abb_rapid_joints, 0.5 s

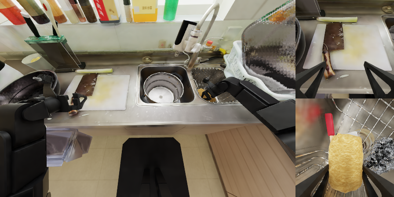R joints -25 48 33 -70 -50 23 68, 539 -406 85, 13 8 -99, 47 -88 -1, 73. L joints -15 -30 26 130 39 2 -76, 421 376 281, 71 0 -71, 1 -100 1, 99. Torso joints 88. Base. Camera 219 24 615, 50 1 -86, -1 -100 -1
T_ROB_R: MoveAbsJ [-25.2,48.0,32.9,-70.0,-50.0,22.8,68.4], vmax, fine, tool0;
T_ROB_R: g_MoveTo 73.5;
T_ROB_L: MoveAbsJ [-15.4,-30.1,26.3,129.7,39.3,2.1,-76.1], vmax, fine, tool0;
T_ROB_L: g_MoveTo 99.3;
Set_torso [87.6];
Set_base [0.0,0.0,0.0];

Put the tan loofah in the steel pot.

T_ROB_R: MoveAbsJ [-25.1,55.4,28.3,-85.2,-59.5,15.9,73.6], vmax, fine, tool0;
T_ROB_R: g_MoveTo 67.8;
T_ROB_L: g_MoveTo 99.1;
